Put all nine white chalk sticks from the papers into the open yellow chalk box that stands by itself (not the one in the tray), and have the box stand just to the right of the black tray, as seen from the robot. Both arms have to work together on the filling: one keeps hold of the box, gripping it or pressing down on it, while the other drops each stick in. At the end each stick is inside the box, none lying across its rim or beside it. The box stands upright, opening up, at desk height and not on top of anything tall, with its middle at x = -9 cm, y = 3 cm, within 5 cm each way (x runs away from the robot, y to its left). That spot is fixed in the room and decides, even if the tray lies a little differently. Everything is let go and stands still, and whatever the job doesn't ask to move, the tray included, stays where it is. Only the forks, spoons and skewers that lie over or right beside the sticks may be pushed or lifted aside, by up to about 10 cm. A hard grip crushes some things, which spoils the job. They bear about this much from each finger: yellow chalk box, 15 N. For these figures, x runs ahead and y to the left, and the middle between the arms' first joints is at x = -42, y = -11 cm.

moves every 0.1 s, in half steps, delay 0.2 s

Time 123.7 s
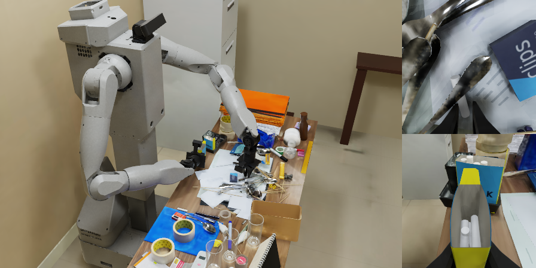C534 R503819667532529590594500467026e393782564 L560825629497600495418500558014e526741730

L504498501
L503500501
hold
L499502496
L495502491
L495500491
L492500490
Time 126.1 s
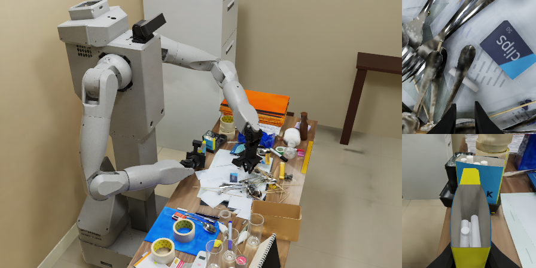C534 R503819667532529590594500467026e393782564 L561816626495600496439500580019e530734728

L509494490500538500500
L514490491500538500500
L516488492499520498500
L511490496e499506496
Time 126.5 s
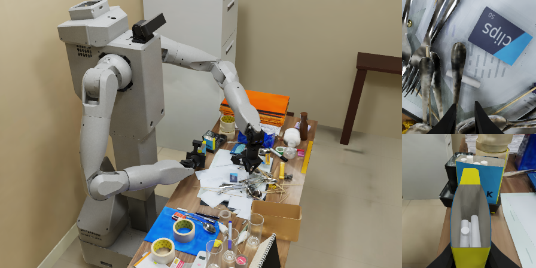C534 R503819667532529590594500467026e393782564 L561816625493600497460500592019e530734726

L506496498e496510499
L498504501
L499504503
L499504503
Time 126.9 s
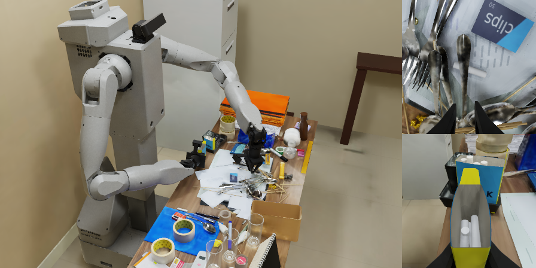C534 R503819667532529590594500467026e393782564 L563814624494600497466501594019e531734725

hold
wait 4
L494514494
L490524489500498500500
L486528486
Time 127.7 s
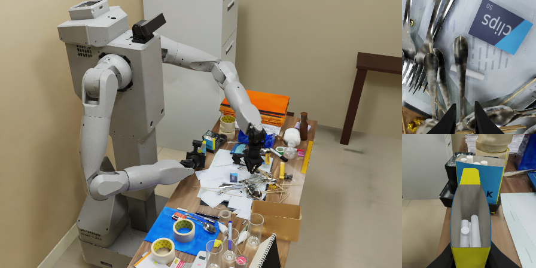C534 R503819667532529590594500467026e393782564 L563815625494600497466500594019e530735725

L486526490
L494522494
L499518498e490520495
L502516499e490520495
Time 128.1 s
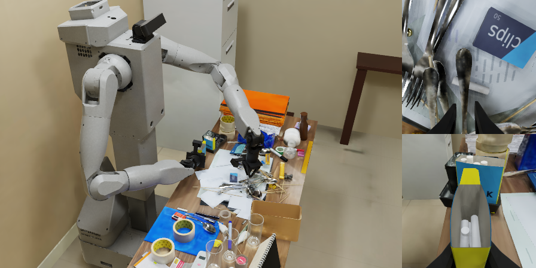C534 R503819667532529590594500467026e393782564 L561820623494600497465500594019e529737723

L496520499
L497518499
L499514496
L499508498
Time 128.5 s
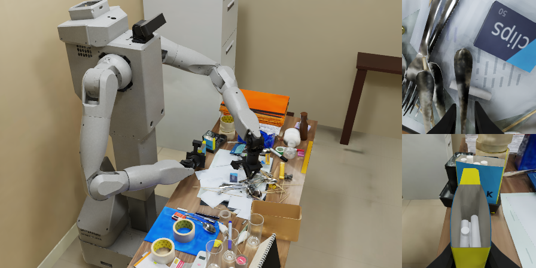C534 R503819667532529590594500467026e393782564 L561823623494600497464500593019e528740723

hold
hold
hold
L501498497500500500495
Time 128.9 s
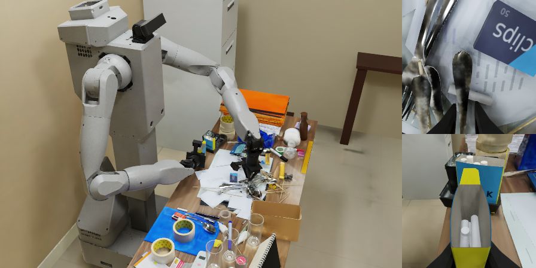C534 R503819667532529590594500467026e393782564 L561824623494600497464500593019e528740722

L499498498500500500495
L499500498500500500494
L499500498500500500495
L500500500500500500495
L499498498500500500495
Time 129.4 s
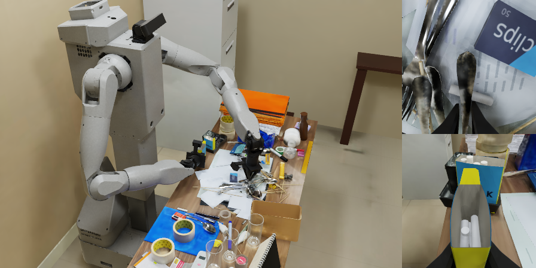C534 R503819667532529590594500467026e393782564 L561824623494600497464500593012e528740722

L500500500500500500495
L500500500500500500507
L500492500497500510500
L500484500493500517500
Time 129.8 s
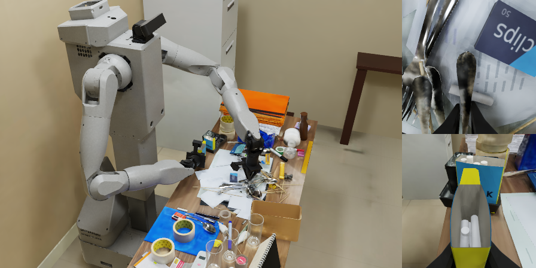C534 R503819667532529590594500467026e393782564 L561824623494600497464500593012e528740722

L506488511495508515500
L510496522498518507500
L510498528499528503500
L511498532500530500500
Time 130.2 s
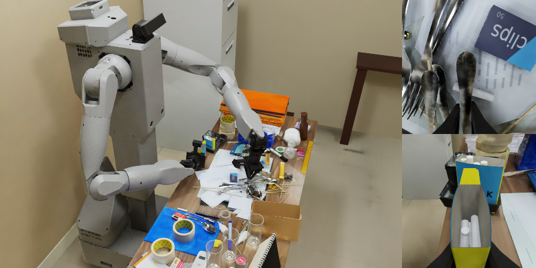C534 R503819667532529590594500467026e393782564 L561822623486599494472501596012e528740722

L510498522500518500500
L509498520501518497500
L506498517501522497500
L508498516501520497500
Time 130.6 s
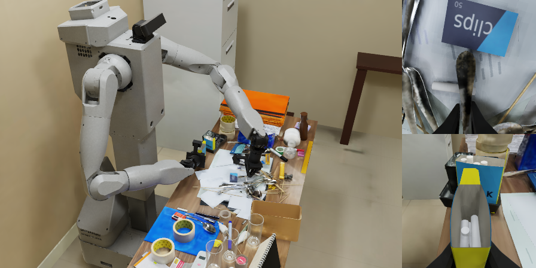C534 R503819667532529590594500467026e393782564 L562823628484599497487501599012e528738724

L507498513500516494500
L505502513499516490500e493508517
L502502512499512492500e491512516
L500512511499504492500
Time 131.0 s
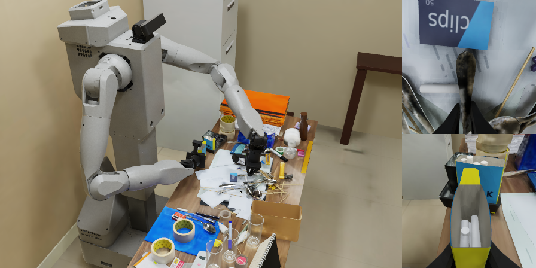C534 R503819667532529590594500467026e393782564 L562823630489599500502500600012e529738725

L498514505500500487500
L499510503501500491500
L498508505
L498506505
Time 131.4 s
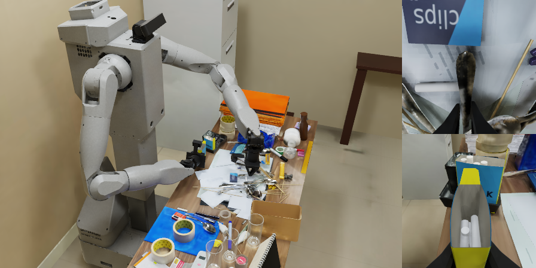C534 R503819667532529590594500467026e393782564 L563823630495600499504501600012e528739727

L498508507
L498506507
L498506507
L499506504
L499506504
L499506504
L499504504
L499504504
L499504504
L499504504
L499504503
L499504503
L499504503
L499502503
L499504503
L499504503
L499502503
hold
L499494503
L499486503
L500486506500504500500
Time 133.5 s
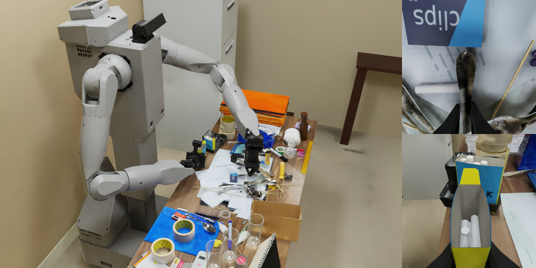C534 R503819667532529590594500467026e393782564 L563824630495600499504501600012e528739727

L501486510499508498500
L503490508499508498500
L506490504497508499500
L506490494
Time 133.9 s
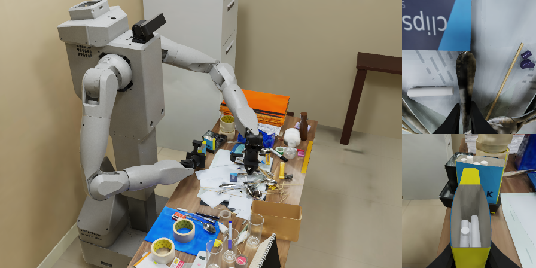C534 R503819667532529590594500467026e393782564 L562824633495600500507500600012e528739729

L506496494e497508497
L508494493e496508495
L504496494
L504494492
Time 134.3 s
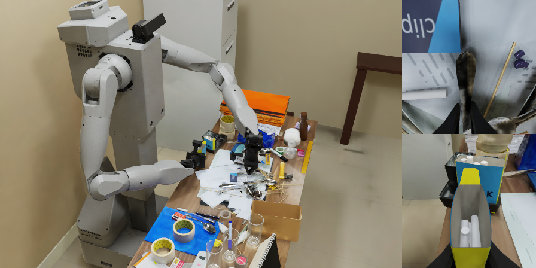C534 R503819667532529590594500467026e393782564 L562824633495600500509501600012e527739730

L504494492
L504494492
L505494496
L505494496
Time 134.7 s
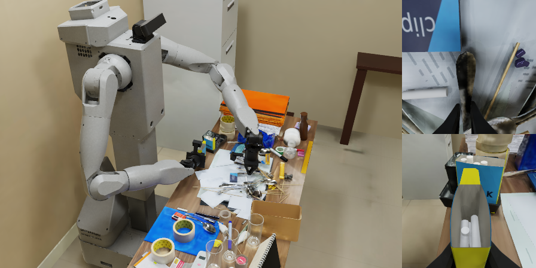C534 R503819667532529590594500467026e393782564 L562824633494600499509501600012e527739730

L503494497
L501494497
L501496497
L499496496
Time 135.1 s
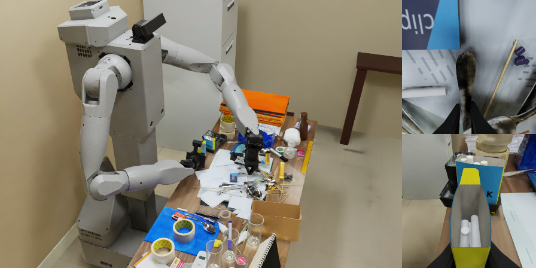C534 R503819667532529590594500467026e393782564 L563824633495600500510501600012e527739730

L499496496
hold
L502498499500500500514
L500498500500500500507
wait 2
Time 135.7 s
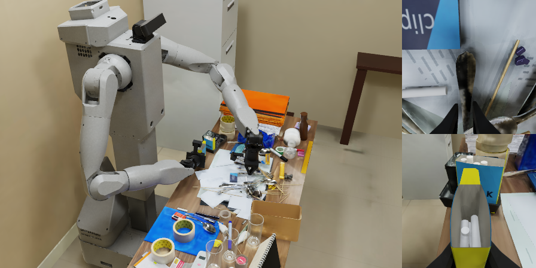C534 R503819667532529590594500467026e393782564 L563824633495600499509501600018e527739730

hold
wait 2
L497474499
L497448497
L497452492499484503500
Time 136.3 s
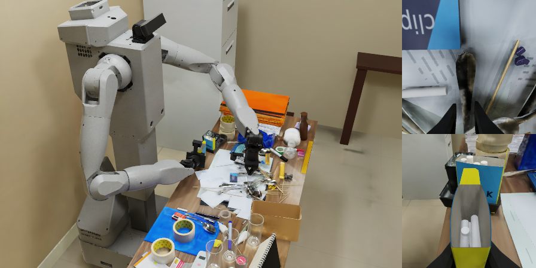C534 R503819667532529590594500467026e393782564 L562824634495600501510500600019e527739730

L504466492499466503500
L498484494499460504500
L492492496498462505500
L486500497498462507500
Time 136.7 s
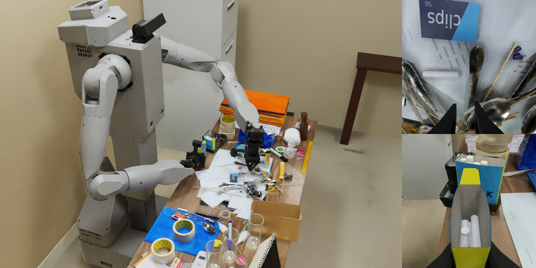C534 R503819667532529590594500467026e393782564 L563815631495600499495501600019e528737731

L489500498498460507500
L490500495496460506500
L494496494494462506500
L492500496494462506500e483526511
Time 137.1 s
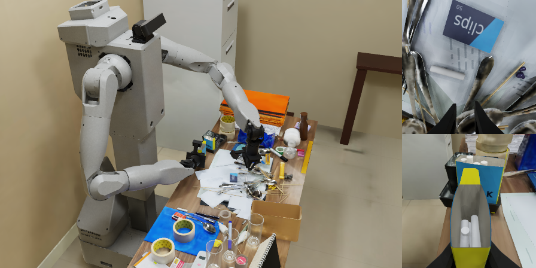C534 R503819667532529590594500467026e393782564 L561814630492600496468501595019e527740732

L492504494494462506500e481528511
L488510496494462506500
L490508495494462506500
L490508495494462506500
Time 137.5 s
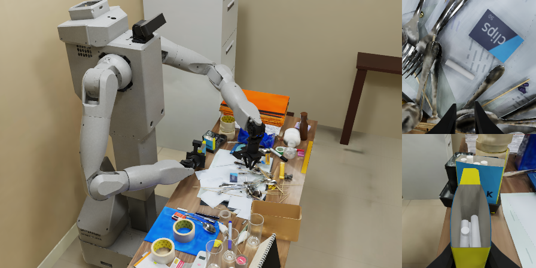C534 R503819667532529590594500467026e393782564 L561812628491599488443504582019e524743734

L494504494494462506500
L494504494494462506500
L492506494492462507500
L492510494492462507500
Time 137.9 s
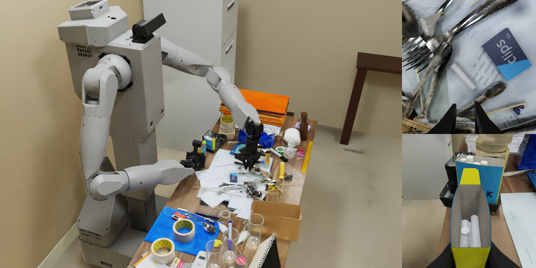C534 R503819667532529590594500467026e393782564 L560813627491598481421505561018e521748736

L490512497494462506500
L490510495494462506500
L487508492494462506500
L489508493494462506500e458548502
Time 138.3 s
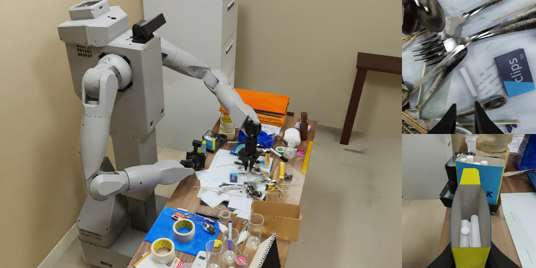C534 R503819667532529590594500467026e393782564 L559813625494597475408505539018e517752737

L489510493492462507500e454552497
L483514489492462507500
L477520495494462508500
L475516490496480506500
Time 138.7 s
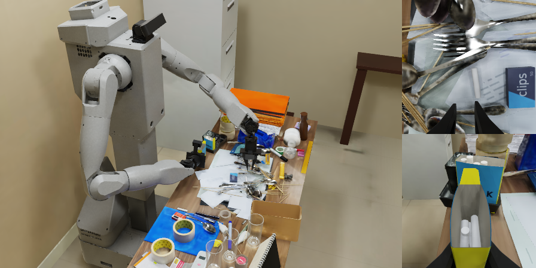C534 R503819667532529590594500467026e393782564 L562812625501595468400504508018e508762736

L482524492497486503500e375608417
L475536496498490507500e395584433
L477544500500492506500e419560451
L476544498500496506500e446538468
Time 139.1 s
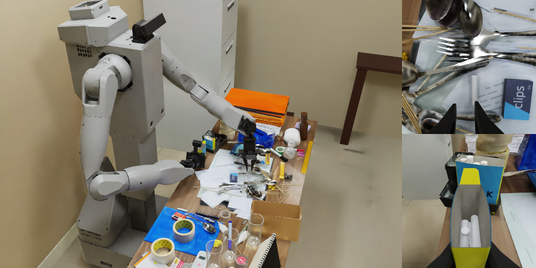C534 R503819667532529590594500467026e393782564 L561812624503594466400503500018e496774729

L480532492
L495520498
L505510502
L505508502e484510485
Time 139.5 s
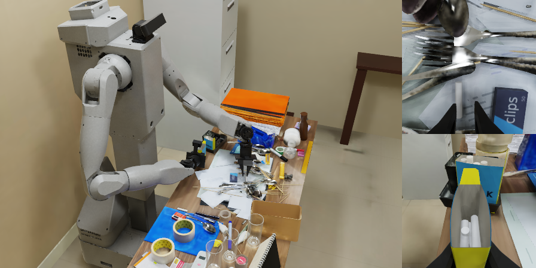C534 R503819667532529590594500467026e393782564 L556819622500594466400500499018e487781723

L500504500e484510485
L496506499
L489506493
L494504496
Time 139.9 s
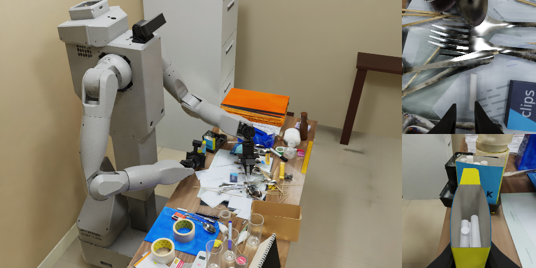C534 R503819667532529590594500467026e393782564 L560819625503594467400502497018e486781722

hold
hold
hold
hold
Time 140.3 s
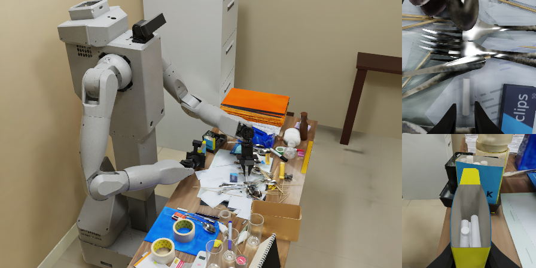C534 R503819667532529590594500467026e393782564 L558820623501594467400501498018e485782722

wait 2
L500510500
L499518498
L497520499
L497518499e473514473
L501514497e470516470
L497516492
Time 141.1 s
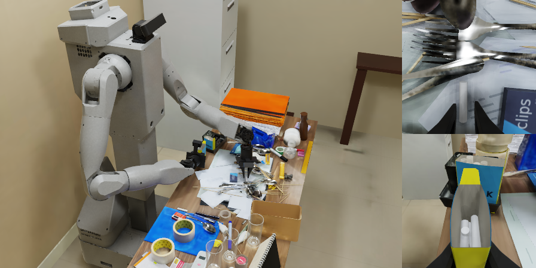C534 R503819667532529590594500467026e393782564 L558823624501594467400501499018e483783720

L487518488
L494512496
Le483508483
Le486506484
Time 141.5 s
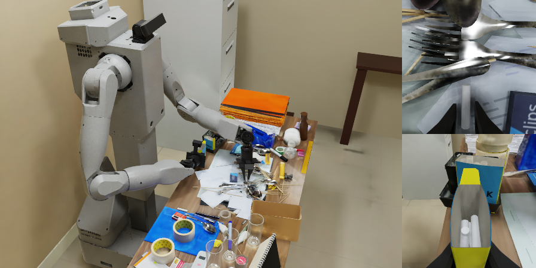C534 R503819667532529590594500467026e393782564 L558826623501594467400501498018e480785716

L497500497
L496500495
hold
L503498503
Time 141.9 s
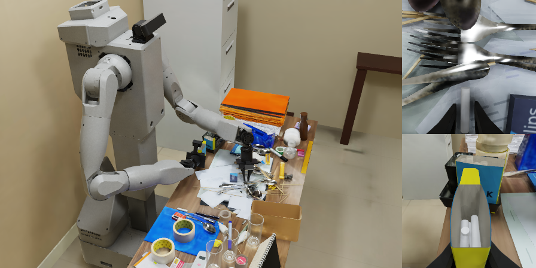C534 R503819667532529590594500467026e393782564 L558826622501594466400501498018e478785714

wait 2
L501500502500500500495
L500500500500500500495
L500500500500502500495
L500500500500502500495
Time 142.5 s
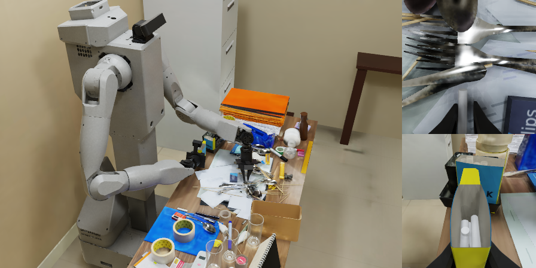C534 R503819667532529590594500467026e393782564 L558826622501594466400501498015e478785714

L500500500500500500495
L500500500500500500495
L500500500500500500495
L500500500500500500495
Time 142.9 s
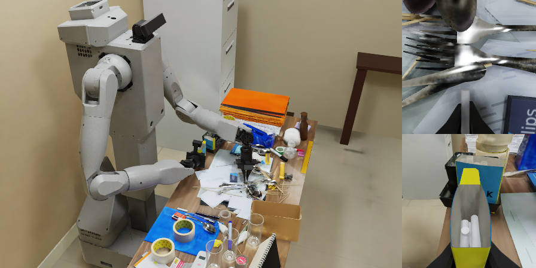C534 R503819667532529590594500467026e393782564 L558826622501594466400501499008e478785714

L500500500500500500508
L498466501
L497432503
L490416514497504497500
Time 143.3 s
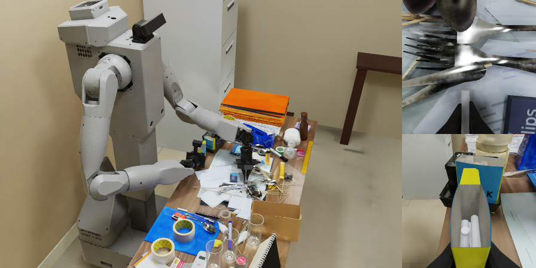C534 R503819667532529590594500467026e393782564 L556825622499594466400499499008e479785715

L486418526494508496500e504498535
L467430539496512499500e493500547
L457442545496512499500
L450460550497514499500
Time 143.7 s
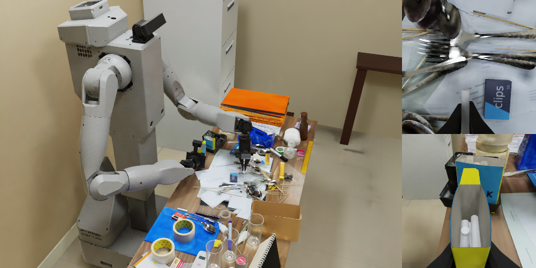C534 R503819667532529590594500467026e393782564 L554809625499593463400500503008e481784720

L448474551497512499500
L445492554496510501500
L444502556496510501500
L440508553497512503500e469496575
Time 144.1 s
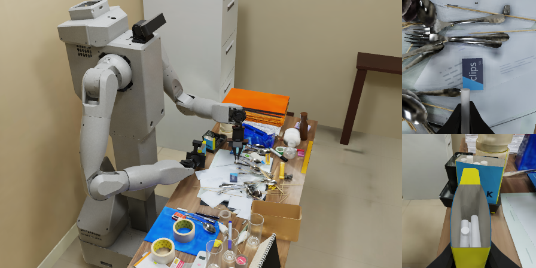C534 R503819667532529590594500467026e393782564 L545801634497592461401501512008e478784731

L440508551497512503500e471490580
L446504558498510501500
L446502558497510499500
L460506536498506501500
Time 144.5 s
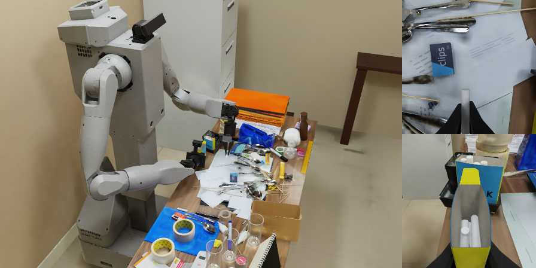C534 R503819667532529590594500467026e393782564 L533802645492591459402500520008e470784746

L457508534498508501500e480484556
L455502541496510501500e478478569
L441498555496512501500
L464508543
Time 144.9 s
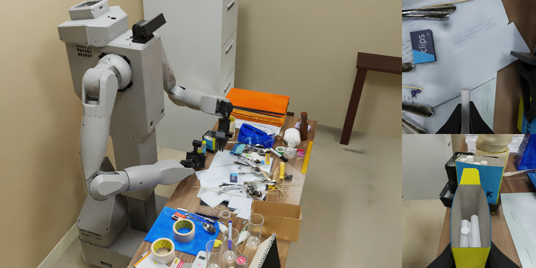C534 R503819667532529590594500467026e393782564 L524801651489589456404501526008e464782756

L457510534501506502500
L453502534498508501500e474474558
L441500538496508501500e469468566
L462508537
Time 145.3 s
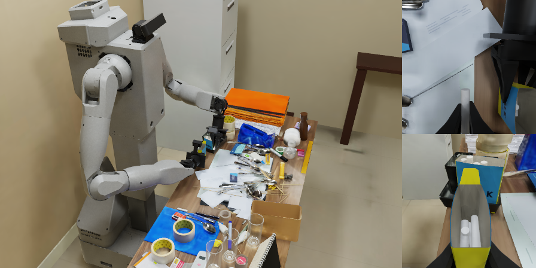C534 R503819667532529590594500467026e393782564 L516801659487589456405501530008e459778766

L473508525
L470504511497502499500
L467502510
L468508511e483488523
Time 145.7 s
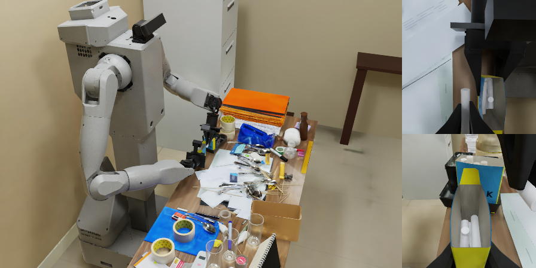C534 R503819667532529590594500467026e393782564 L509802665486589456405501533008e455775774

L477504508e490488520
L482502509
L485502505
L481502507
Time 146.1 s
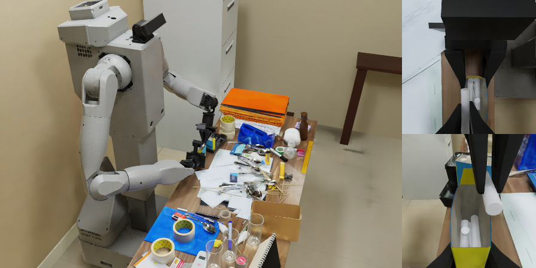C534 R503819667532529590594500467026e393782564 L505803666485589456406501533008e451773777

L481502507
L487500505
L492502501
hold
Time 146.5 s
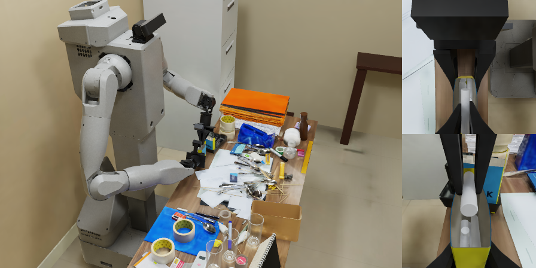C534 R503819667532529590594500467026e393782564 L502804667485589456406501534008e449773779

hold
hold
L500498500500500500514
L500498500500500500507
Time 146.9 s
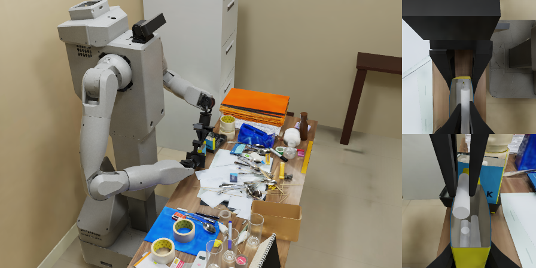C534 R503819667532529590594500467026e393782564 L501804667485589456406501534008e448772779

hold
hold
hold
hold
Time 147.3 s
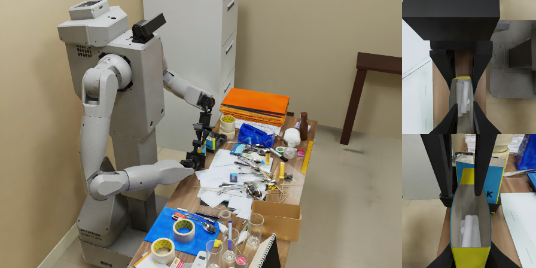C534 R503819667532529590594500467026e393782564 L501804667485589456406501533015e449772779

hold
L528492490501514497500
L555484480504528494500
L561480480503524490500e594490483
L565480473502526489500e603486478
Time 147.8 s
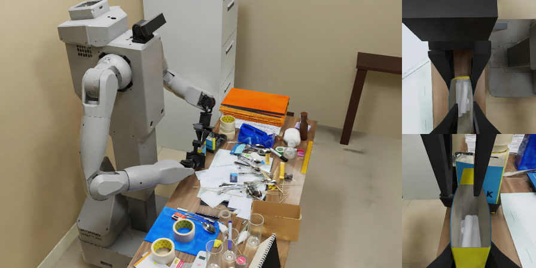C534 R503819667532529590594500467026e393782564 L502804667483589457407500537015e451772779

L561488468505530490500
L555500451506534492500e603494450
L554504432505536490500e607494436
L544502444504528492500e591488451
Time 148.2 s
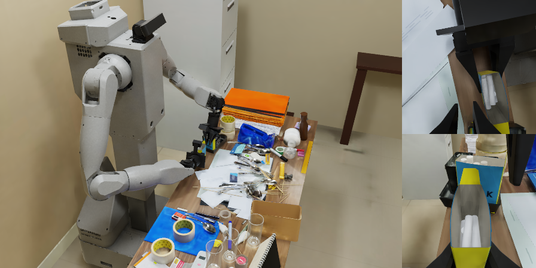C534 R503819667532529590594500467026e393782564 L512802662479591464416503555015e469770774

L550504438505532490500e595488440
L556506431505538490500e598486429
L547502441503530490500e583486441
L548502432503532490500e583484430
